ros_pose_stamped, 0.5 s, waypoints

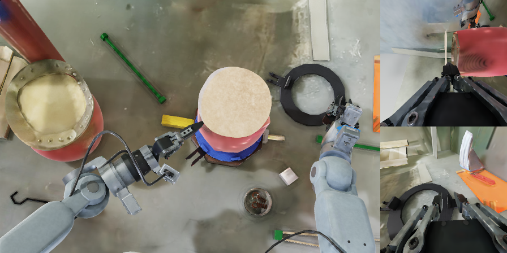R 568 -324 63, 85 -18 -50, -21 -98 0, 32. L 364 57 300, 69 -73 0, 0 0 -100, 1. Camera 133 39 1247, 23 4 -97, 18 -98 0
right_pose: {position: {x: 0.5682, y: -0.3242, z: 0.0630}, orientation: {x: 0.862, y: -0.090, z: 0.497, w: 0.052}}
right_gripper: {position: 0.0316}
left_pose: {position: {x: 0.3644, y: 0.0574, z: 0.2997}, orientation: {x: -0.262, y: 0.658, z: -0.657, w: 0.261}}
left_gripper: {position: 0.0014}

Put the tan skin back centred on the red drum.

right_pose: {position: {x: 0.5681, y: -0.3241, z: 0.0630}, orientation: {x: 0.862, y: -0.090, z: 0.497, w: 0.052}}
right_gripper: {position: 0.0322}
left_pose: {position: {x: 0.3675, y: 0.0498, z: 0.2878}, orientation: {x: -0.255, y: 0.660, z: -0.659, w: 0.255}}
left_gripper: {position: 0.0000}
